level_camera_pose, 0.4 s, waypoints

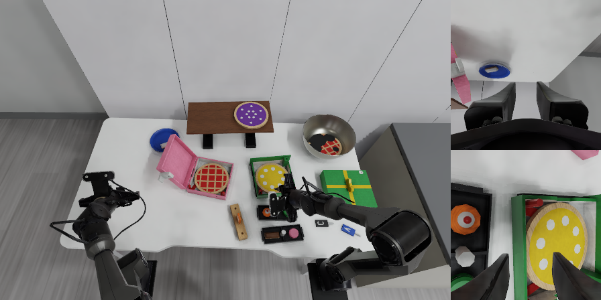R 196 894 386, -31 81 49, -7 -54 84, 36. L -341 773 347, -14 74 66, -99 -5 -16, 25. Camera 982, 0 84 55, 100 0 0
R549723347469581549493446584036 L415693337486574566401495484025

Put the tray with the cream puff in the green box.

R551728338482598502503498600030
